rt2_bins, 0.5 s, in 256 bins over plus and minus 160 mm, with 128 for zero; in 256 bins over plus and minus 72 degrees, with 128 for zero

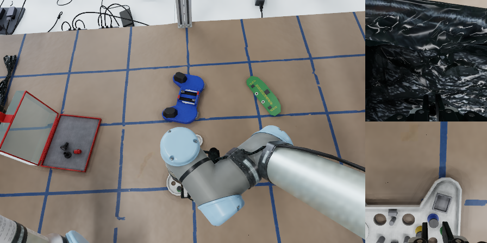R 329 17 60, 0 0 -100, -100 -1 0, 21. L 514 796 64, -8 -2 -100, -99 13 8, 11. Camera 171 -12 823, 42 4 -91, -3 -100 -6

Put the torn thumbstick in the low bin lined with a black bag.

0 128 128 128 128 128 128 195 128 128 129 128 128 128 255
